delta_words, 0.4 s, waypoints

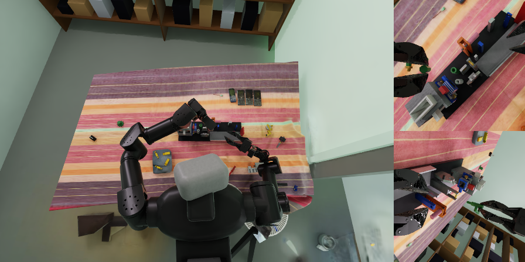R 178 1191 342, -81 17 56, 43 -49 76, 29. L -16 1088 426, 0 98 17, -74 12 -67, 15. Camera 1286, -1 96 30, 100 2 0

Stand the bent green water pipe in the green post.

R close 1 L right 17 down 28 near 4 tipnear 14 ccw 18 tipright 12 close 15
